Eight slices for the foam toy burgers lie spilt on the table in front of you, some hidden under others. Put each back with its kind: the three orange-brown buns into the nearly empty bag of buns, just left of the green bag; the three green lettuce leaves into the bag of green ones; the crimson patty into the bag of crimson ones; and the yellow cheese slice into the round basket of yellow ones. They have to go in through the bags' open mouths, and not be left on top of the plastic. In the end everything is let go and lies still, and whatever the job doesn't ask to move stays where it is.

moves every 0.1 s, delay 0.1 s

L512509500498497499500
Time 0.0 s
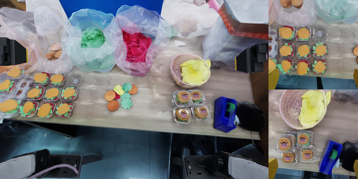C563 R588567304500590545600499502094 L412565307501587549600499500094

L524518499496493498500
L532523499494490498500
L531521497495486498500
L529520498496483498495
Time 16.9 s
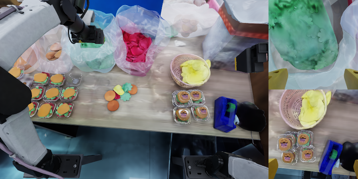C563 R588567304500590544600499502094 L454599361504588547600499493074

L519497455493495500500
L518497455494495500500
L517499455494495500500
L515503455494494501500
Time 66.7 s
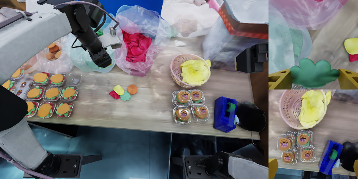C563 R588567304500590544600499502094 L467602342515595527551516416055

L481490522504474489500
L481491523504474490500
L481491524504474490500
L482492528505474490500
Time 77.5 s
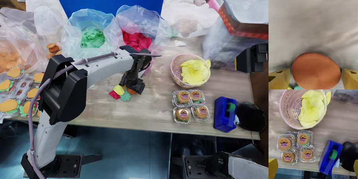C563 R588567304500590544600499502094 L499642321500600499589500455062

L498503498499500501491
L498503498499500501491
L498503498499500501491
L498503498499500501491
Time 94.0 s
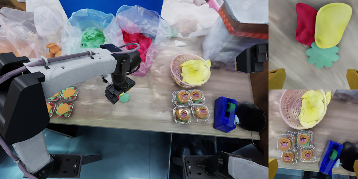C563 R588567304500590544600499502094 L487631308498600497567504574077

L504496503
L501498502
hold
hold
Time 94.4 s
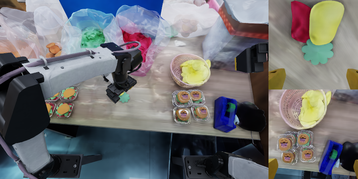C563 R588567304500590544600499502094 L488629309499600498567502575077

hold
L501513501
L501527502
L497535498
L491539491496500504500
L490531490496500504500
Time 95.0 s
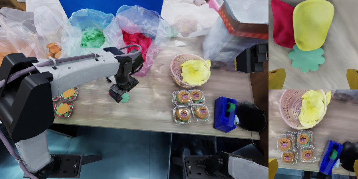C563 R588567304500590544600499502094 L491636312502600502567497575077

L491524490497500503500
L491516491497500503500
L491511491497500503500
L492508492497500503495
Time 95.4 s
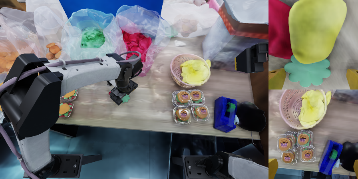C563 R588567304500590544600499502094 L490641311502600501567498575077

L492508492497500503495
L492508492497500503491
L492508492497500503491
L493506493498500502491
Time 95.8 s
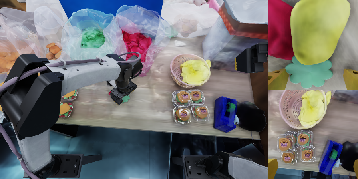C563 R588567304500590544600499502094 L490641311501600500567499575067

L495505495498500502491
L496503496499500501491
L497503497499500501491
L497503497499500501491
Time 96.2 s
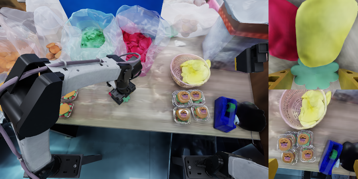C563 R588567304500590544600499502094 L489642310500600500567500575055

L497503497499500501491
L497503497499500501491
L497503497499500501495
L497503497499500501495
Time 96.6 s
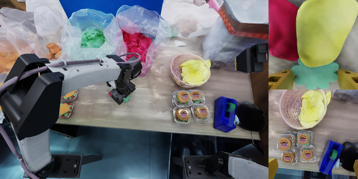C563 R588567304500590544600499502094 L489642310500600500567500575053

L497491498499500501495
L498478498499500501506
L500454500
L505431507503500498500
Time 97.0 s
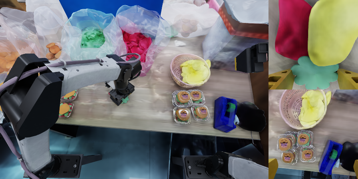C563 R588567304500590544600499502094 L486641307496600494566507574053

L513431515507500494500
L513439516509500492500
L510459512508500493500
L507472509506500495500
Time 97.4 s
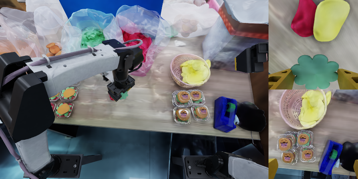C563 R588567304500590544600499502094 L487627308495600494566508574053

L506477508506500495500
L506477509506500495500
L506478508506500495500
L506478509506500495500
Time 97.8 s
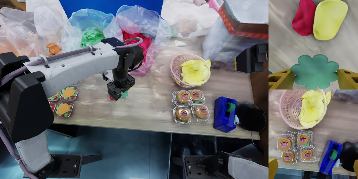C563 R588567304500590544600499502094 L487626308495600494566508574053

L505480507505500496500
L503486505504500497500
L501494502
hold
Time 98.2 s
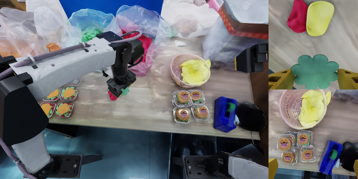C563 R588567304500590544600499502094 L489620310500600499566501575053

hold
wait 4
L491495511503505502500
L483488521506509503500
L477482529508513504500
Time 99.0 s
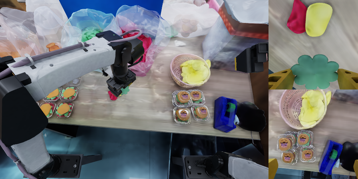C563 R588567304500590544600499502094 L489620311499600501568500573053

L471480534509515505500
L469479535510517505500
L470478534510518506500
L470476533511519506500
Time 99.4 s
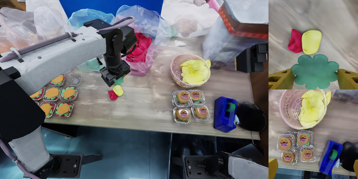C563 R588567304500590544600499502094 L481614321496599510576496564053

L471475534511519506500
L470475533511519506500
L471475535511518506500
L471476535511519506500
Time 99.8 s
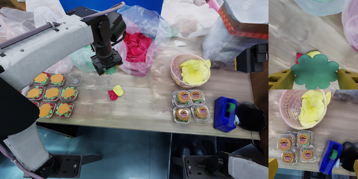C563 R588567304500590544600499502094 L473608332494598521586494551053

L472477535511519506500
L472479536511519506500
L472480536511519506500
L473482537511519506500
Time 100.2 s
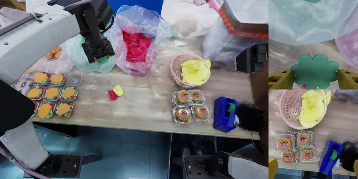C563 R588567304500590544600499502094 L465602343495594533593493535053

L474484537510519507500
L476488538510519507500
L477494540509519507500
L478503540507520507500
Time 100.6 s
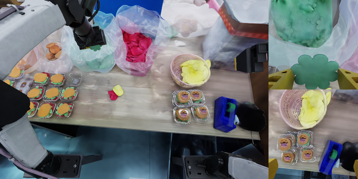C563 R588567304500590544600499502094 L456595356497588547598493519053

L480511541506520507500
L483522539504519507500
L485529538503518506500
L489537534500514504500
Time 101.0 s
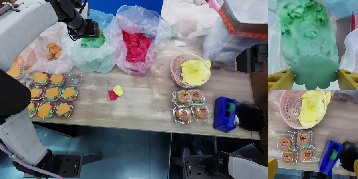C563 R588567304500590544600499502094 L449594370500582558600498504053

L491543531498510502500
L494548527497506501500
L495550525497505500500
L495548522497503500500
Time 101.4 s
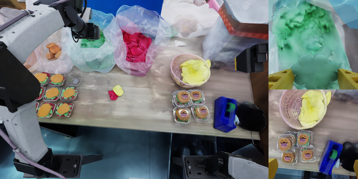C563 R588567304500590544600499502094 L446604379501581559600501496053

L494544520497503499500
L495537517498502499500
L495532514498502499500
L496528512
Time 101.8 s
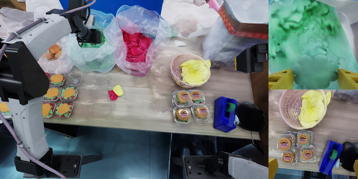C563 R588567304500590544600499502094 L445614385501581558600502496053

L497526511
L497525510
L496524508
L496523507
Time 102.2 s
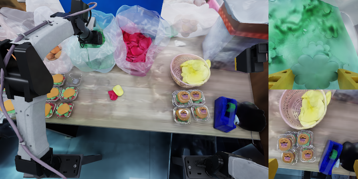C563 R588567304500590544600499502094 L444618388501581558600502495053

L496523507
L497521507
L497521506
L497521505
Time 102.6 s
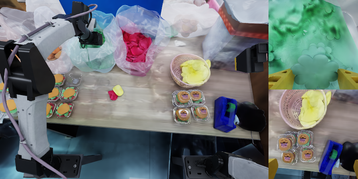C563 R588567304500590544600499502094 L444620389501581558600502495053

L497519504
L497518503
L497516503498502499515
L497516503498502499515
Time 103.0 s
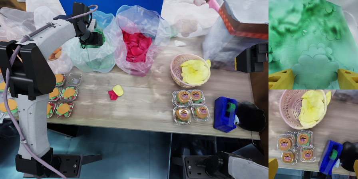C563 R588567304500590544600499502094 L444621389501581558600502495056

L497516503498502499508
L497517503
L497515501
L499509500
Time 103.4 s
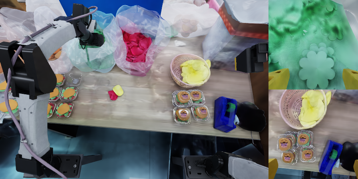C563 R588567304500590544600499502094 L443624390502582557600501494067

L501502501
hold
hold
hold
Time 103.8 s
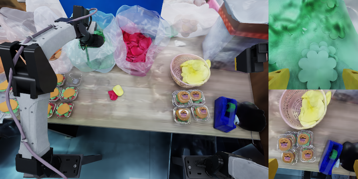C563 R588567304500590544600499502094 L443625390503582557600501493067

hold
R492505501500496500500 L502487492
R484509503499492499500 L504474485
R479513503499488499500 L506462478
R482510502500490499500 L504459479
R482510501500489498500 L507449479504499499500
R479510501500488498500 L510449475
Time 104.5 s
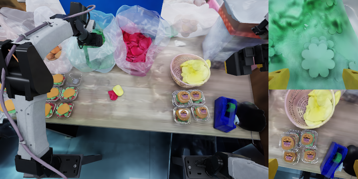C563 R583571306496590543599499511094 L443620387503583556600501493067

R476512501500486498500 L512450470
R482509501500489498500 L511458476
R482509500500489498500 L506461472
R480510502501488498500 L501465465
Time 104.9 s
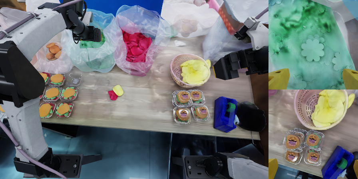C563 R576574307492591541597498524094 L445607381504582557600500493067

R477513502500486498500 L499463459
R483510500500490499500 L500466467
R478513501500487498500 L497472465
R470518503499483498500 L491483459
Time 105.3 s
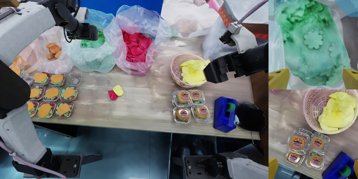C563 R570578308489591540594496535094 L444599372505582557600499493067

R463523504498479498500 L486488454
R462526505497478497500 L482487454
R461528505497477497500 L480487454
R461528504497477497500 L478489454
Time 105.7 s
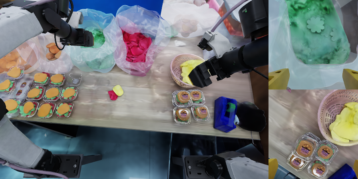C563 R559584310483591537584494553094 L440597359504582556600500493067

R461527504497477498500 L479492454
R461527503497477498500 L481493455
R461528503497477498500 L488495469
R461528502496477497500 L494496482
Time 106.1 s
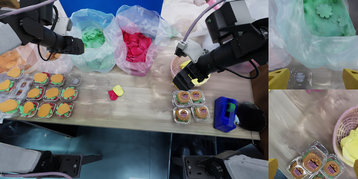C563 R546591312477592531570493571094 L434595347503582557600500495067

R460528502496476497500 L498499489
R460526504497476498500 L499501490
R459521506499476499500 L498500490
R458517508500476500500 L498498493
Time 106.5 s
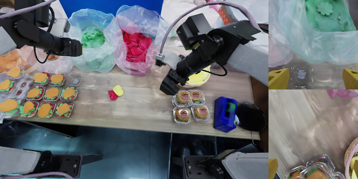C563 R534601313475595520551495586094 L433595345503582557600500494067

R457516508501476500500 L499497495
R457517508500476500500 L500499497
R457518508500476500500
R457519508500476500500
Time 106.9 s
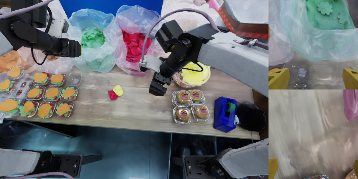C563 R522608315474596512529496596094 L433594343503582558600500494067

R457519507500475500500
R456519506500475501500
R457519505499475500500
R458521504498475500500
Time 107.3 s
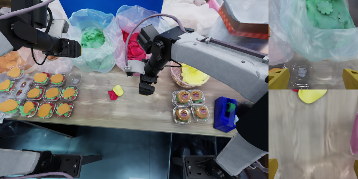C563 R509615318473596505506496600094 L432594343503582558600500494067

R458522504498475500500
R460521503498476500500
R471515501499482500500
R475512500499484501500
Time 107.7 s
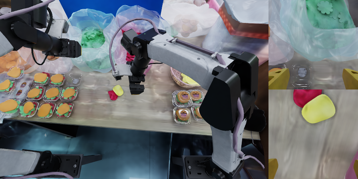C563 R497622321475597497483498599094 L432594343503582558600500494067

R477510500499486500500
R476512501499486501500
R479514498498487500500
R485511497498491500500
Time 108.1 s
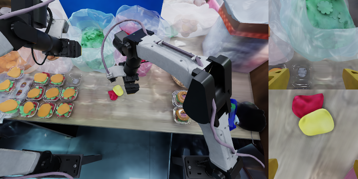C563 R490625322476597494471498596094 L432594343503582558600500494067

R487508498498492501500
R488506498498493501500
R487508498498493501500
R487510496498493500500
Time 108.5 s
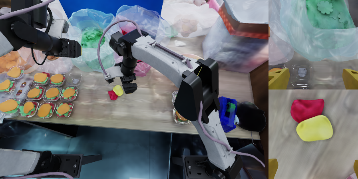C563 R487626323477597492465499594094 L432594343503582558600500494067

R487510496498493500500
R487509496498493500500
R490508497498494501500
R493507496498496501500
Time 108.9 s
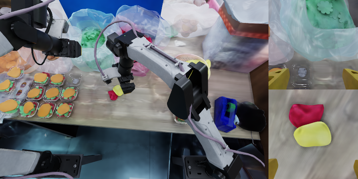C563 R485628323478597491460500592094 L432594343503582558600500494067

R495506495498497501500
R495505495498498501500
R496505495498498500500
R496505495498498500500
R496505496
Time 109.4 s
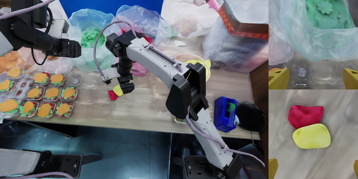C563 R484628323478597490458500591094 L432594343503582558600500494067

R498504497
R499502498
hold
hold
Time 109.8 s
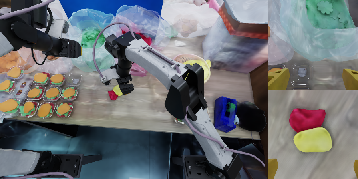C563 R483629322477597489457500590094 L432594343503582558600500494067

hold
hold
R501502499
hold
R501502499
R501501499
R501502499
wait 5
R495509497502499495500
R490516493504499490500
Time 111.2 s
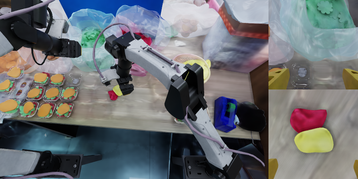C563 R483630322478597488457501590094 L432594343503582558600500494067

R488515495506499491500
R491512501506500495500
R498506508506502499500
R501505511505503500500
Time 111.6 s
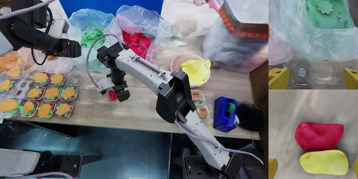C563 R479638317487599489453504588094 L432594343503582558600500494067

R504505509504503499500
R501497510504503501500
R503499508504503501500
R504502507503503500500
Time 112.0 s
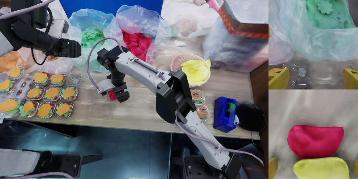C563 R479641318487599490453503588094 L432594343503582558600500494067

R505504506502503499500
R505506506502503499500
R506507505502503499500
R507507505501503498500
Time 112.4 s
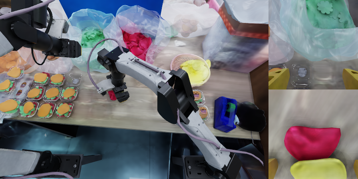C563 R478641318485599491453501588094 L432594343503582558600500494067

R507507504501502497500
R507507504500502497500
R507507504500502497500
R506506505501502497500
R506506505501502498500
R506506505501502498500
R507507504500502497500
R507506504500502497495
R507507505501502497495
